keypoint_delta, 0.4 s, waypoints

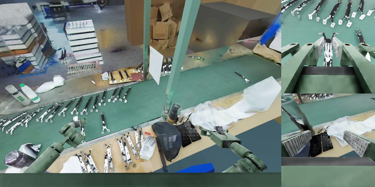R 426 723 378, 1 66 75, 100 0 -2, 85. L -469 855 494, -21 79 58, 94 0 35, 26. Base. Camera 938, 0 73 68, 100 0 0

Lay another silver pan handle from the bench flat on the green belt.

R500500500500500500500500500 L470539540474499492523499510 B500500500
